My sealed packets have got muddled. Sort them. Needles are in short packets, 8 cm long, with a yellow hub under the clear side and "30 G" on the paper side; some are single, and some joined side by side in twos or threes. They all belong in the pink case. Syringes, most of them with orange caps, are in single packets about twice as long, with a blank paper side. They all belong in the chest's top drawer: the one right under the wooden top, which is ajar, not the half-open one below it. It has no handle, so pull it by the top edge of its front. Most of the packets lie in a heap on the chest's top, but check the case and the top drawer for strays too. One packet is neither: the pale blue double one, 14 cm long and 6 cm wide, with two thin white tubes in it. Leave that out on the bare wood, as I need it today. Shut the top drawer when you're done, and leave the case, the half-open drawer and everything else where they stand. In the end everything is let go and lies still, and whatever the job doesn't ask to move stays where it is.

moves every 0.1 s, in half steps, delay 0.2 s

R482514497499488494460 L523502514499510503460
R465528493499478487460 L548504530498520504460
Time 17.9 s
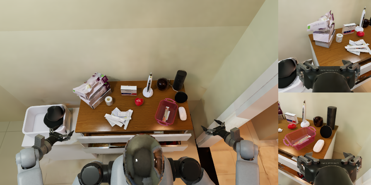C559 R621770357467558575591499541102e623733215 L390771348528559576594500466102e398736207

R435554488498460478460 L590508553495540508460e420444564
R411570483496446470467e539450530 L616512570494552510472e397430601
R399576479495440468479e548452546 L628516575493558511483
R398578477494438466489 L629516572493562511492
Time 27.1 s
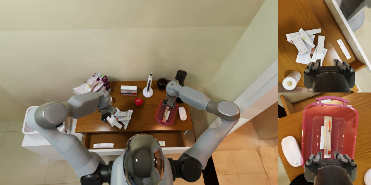C559 R562808398500600499404500529041e623702339 L453789368500600500449500414043e415651313

R504502502e492482502 L505496513
R504502500
R504502500
R504502500
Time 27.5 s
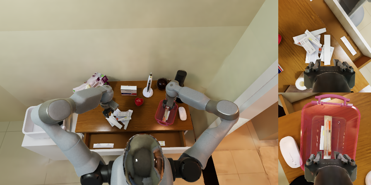C559 R562809398500600499404500529041e622702340 L455787374500600500442500419043e416653317

R504502500
R504502500
R504502500
R504502500500500500494 L513526490
R504502500500500500494 L524550478
R504502500500500500488 L528580465497504499500
R504502500500502500488 L527596468
R504502500500502500488 L513580476e500542547
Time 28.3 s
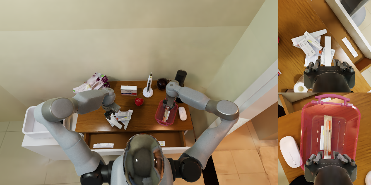C559 R562809398500600499404500528035e622701340 L458794372500600501442501419043e417655321

R503502498500500500488 L504552488e492534530
R502502499500500500488 L502526499502500499494
R502502499500500500494 L500512500502500499494
R502486499499500498494 L501506497500500500488
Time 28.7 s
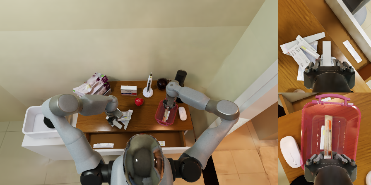C559 R562809398500600499404500529025e622701339 L461808369500600500441500419042e418662329

R502472499499500498494 L499504494498500501488
R500436504502500499504 L496504493498500501488
R499410503 L496504493498500501488
R500402507 L496504493498500501488
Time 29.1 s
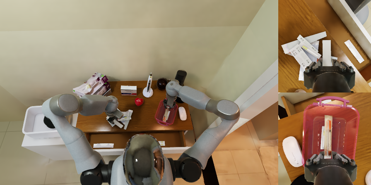C559 R563806397501600498404502529025e622699339 L461809370501600501441501419030e418663330

R501408506e494436478 L496504493498500501494
R500432504e490438483 L496484493498500501494
R504450507 L497462495498500501494
R505478504 L502424503502500499504
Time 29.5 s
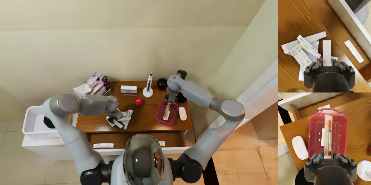C559 R562789397500600498404501529025e622691336 L461808369500600501441500419027e418662329

R505490504 L506400506
R503498501e488470496 L507414508
R503498501e485466495 L504440507e478488467
R505496501 L503470505e482500485
